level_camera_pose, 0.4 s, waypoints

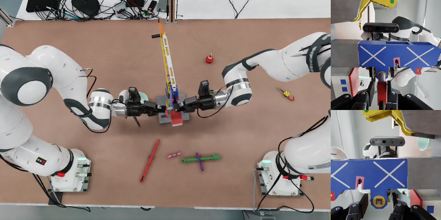R 33 870 364, -98 0 -20, 1 100 0, 45. L -31 873 360, 99 -8 -6, -8 -100 4, 25. Camera 1060, -2 93 38, 100 3 0
R508718341402500480501600500045 L492718340599492494492400504025

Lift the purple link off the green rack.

R529714349404515474507595530046 L467708335598493480493400500026
